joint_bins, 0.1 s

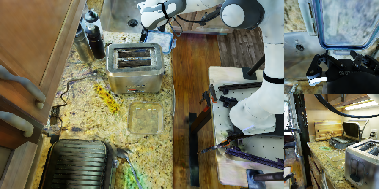R joints -45 40 5 -97 10 147 -43, 554 -463 1, 22 -3 -98, 13 99 0, 88. Camera 494 360 850, 3 -45 -89, -100 -8 0

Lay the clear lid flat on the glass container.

126 126 129 125 128 129 126 255
